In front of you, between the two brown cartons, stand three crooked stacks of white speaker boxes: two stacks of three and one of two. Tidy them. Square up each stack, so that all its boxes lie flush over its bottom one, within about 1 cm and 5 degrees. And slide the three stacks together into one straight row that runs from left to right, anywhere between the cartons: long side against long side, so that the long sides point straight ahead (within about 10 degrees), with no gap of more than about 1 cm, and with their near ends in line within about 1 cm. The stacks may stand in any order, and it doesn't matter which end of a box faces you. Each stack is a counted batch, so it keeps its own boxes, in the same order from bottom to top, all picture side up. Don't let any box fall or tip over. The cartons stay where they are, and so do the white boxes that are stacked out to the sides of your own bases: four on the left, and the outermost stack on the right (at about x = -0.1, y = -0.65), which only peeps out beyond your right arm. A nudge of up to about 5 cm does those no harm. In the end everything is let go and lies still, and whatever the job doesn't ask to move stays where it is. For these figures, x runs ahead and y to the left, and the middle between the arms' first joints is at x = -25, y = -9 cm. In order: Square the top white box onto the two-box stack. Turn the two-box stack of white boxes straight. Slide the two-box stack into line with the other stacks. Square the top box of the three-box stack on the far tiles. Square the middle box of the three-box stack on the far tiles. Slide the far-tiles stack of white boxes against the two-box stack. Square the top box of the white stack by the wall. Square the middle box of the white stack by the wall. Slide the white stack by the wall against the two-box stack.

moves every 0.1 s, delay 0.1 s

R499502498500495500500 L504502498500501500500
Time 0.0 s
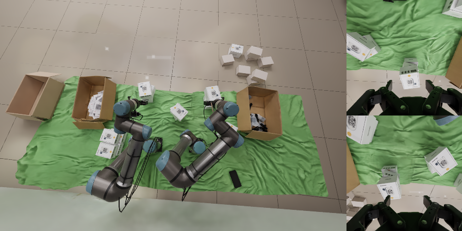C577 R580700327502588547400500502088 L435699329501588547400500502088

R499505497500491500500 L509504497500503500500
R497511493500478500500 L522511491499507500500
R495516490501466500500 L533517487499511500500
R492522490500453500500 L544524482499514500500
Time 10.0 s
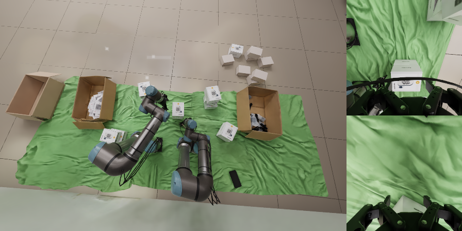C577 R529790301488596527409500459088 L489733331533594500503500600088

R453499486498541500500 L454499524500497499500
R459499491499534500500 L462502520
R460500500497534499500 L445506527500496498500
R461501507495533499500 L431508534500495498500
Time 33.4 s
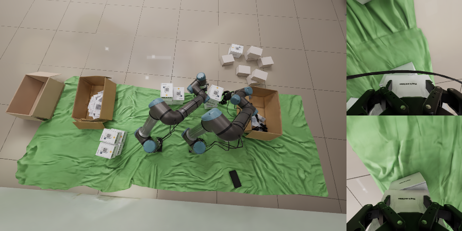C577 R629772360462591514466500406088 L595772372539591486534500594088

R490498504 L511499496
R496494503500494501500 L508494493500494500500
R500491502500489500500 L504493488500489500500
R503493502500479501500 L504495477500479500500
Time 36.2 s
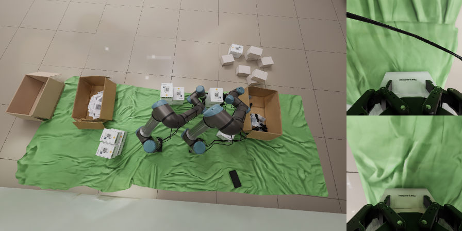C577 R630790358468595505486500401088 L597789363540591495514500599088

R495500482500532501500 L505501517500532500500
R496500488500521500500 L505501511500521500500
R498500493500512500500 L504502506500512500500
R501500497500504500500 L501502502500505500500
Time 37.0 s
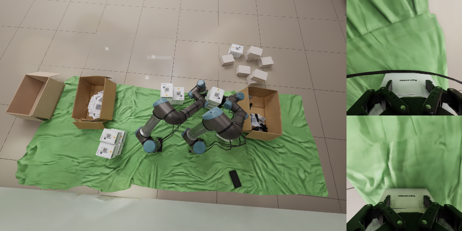C577 R630790354469594512463500407088 L597790367538591485537500593088

R509501497 L492499503
R504501499 L498500501
hold
hold
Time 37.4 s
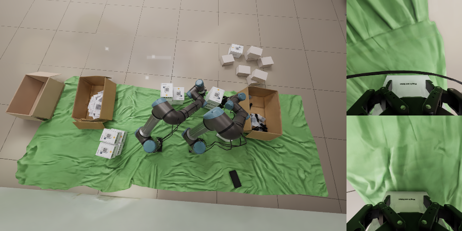C577 R633790353470595512463500407088 L595789368538591486537499593088

hold
R499500500498499495500 L498489501
R498500501496500489500 L494479502
R494500502495500488500 L488450503
R490500503496500488500 L483423505
R490500503497500493500 L474396506
R490500503499500497500 L467377506500499500500
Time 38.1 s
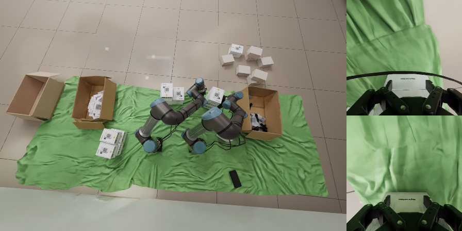C577 R631790354479597508463500407088 L592777369538591486537499593088

R485499506500498500500 L445372505500497500500
R479499510501497500500 L426371503499495500500
R463499516501493501500 L401389502499493500500
R448500522500491501500 L383406502500492500500
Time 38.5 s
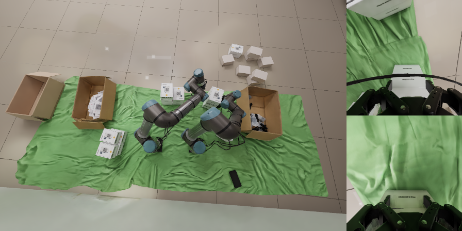C577 R627790355479597508464500407088 L579747370538591486534500594088

R437500526500489500500 L373438502500491500500
R430500527500487500500 L369466502500490501500
R428500526500487500500 L369488502500490501500
R428499524500487500500 L371501502500490500500
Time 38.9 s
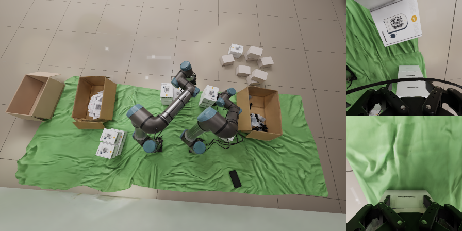C577 R613790362479597506473500404088 L548732372539591490527500596088

R428499521500488500500 L372505502500491500500
R429499519500489500500 L373505503500491500500
R429499517500489500500 L374503503500491500500
R429499516500490501500 L374502503500491500500
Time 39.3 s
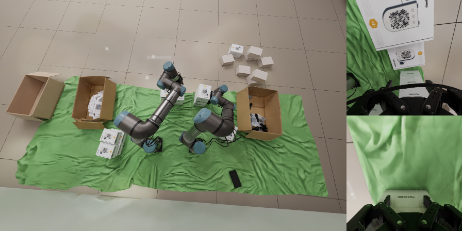C577 R596790367478597504483500401088 L518733373540591493519499598088

R429499514500490501500 L374501502499491500500
R429500512500490501500 L374501502499491500500
R430500510500491500500 L374500502499490500500
R432500509500492500500 L374500502500490500500
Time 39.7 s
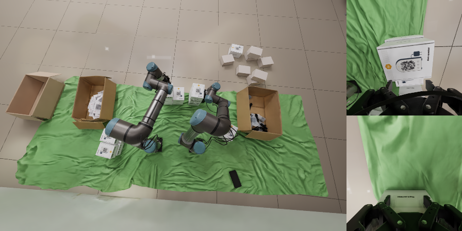C577 R579790371477597502491500400088 L488733375540591496511500599088

R443500506500493500500 L387500502500491500500
R453500504500495500500 L400500502500492500500
R471501502500497500500 L430501502500495500500
R486501501 L457500502
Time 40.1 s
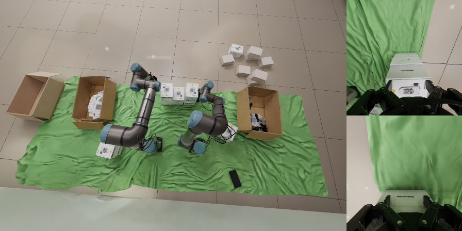C577 R566790373478597501497500400088 L462733376540591499504500600088

R496501500 L482501501
R501501499 L498501501
R509501499 L504501500
R516501499 L505501500
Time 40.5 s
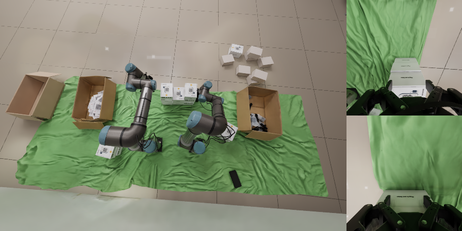C577 R565790373478597501497500400088 L457733376540591499503500600088

R518501499 L504501500
R518500499 L502501500
R511500500
R505500500
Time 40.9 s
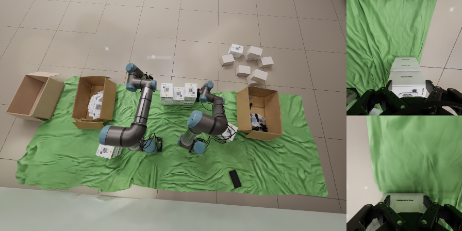C577 R569790372478597501497500400088 L458733377541591499503500600088

hold
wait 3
R504489500500501503500
R508479500500501506500
R517448499501501512500
